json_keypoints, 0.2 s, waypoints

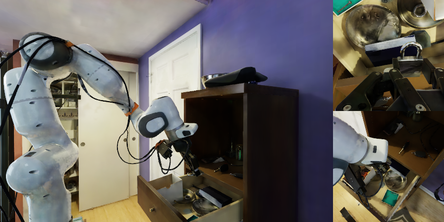R 518 -59 250, 45 -8 -89, 19 98 1, 38. Camera 100 -621 511, 45 90 -1, 90 -45 0
{"arm": {"points": [463.9, -49.3, 356.7, 512.3, -87.3, 249.7, 523.2, -30.7, 250.1]}}

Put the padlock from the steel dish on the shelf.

{"arm": {"points": [514.5, -19.1, 378.8, 572.9, -33.4, 274.5, 574.7, -13.4, 274.7]}}
